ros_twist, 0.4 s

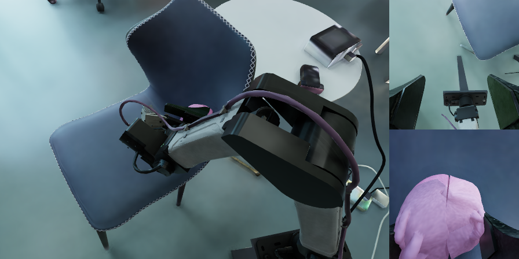R 346 -126 630, 80 -48 -35, 29 -20 93, 64. L 280 332 899, 45 -1 -89, 0 -100 1, 87. Camera 31 -6 1162, 47 -16 -87, -19 -98 8

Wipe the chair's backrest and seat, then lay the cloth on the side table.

right_twist: {linear: {x: 0.001, y: 0.002, z: 0.000}, angular: {x: 0.00, y: 0.01, z: 0.00}}
right_gripper: {position: 0.058}
left_twist: {linear: {x: 0.000, y: 0.000, z: 0.000}, angular: {x: 0.00, y: 0.00, z: 0.00}}
left_gripper: {position: 0.087}
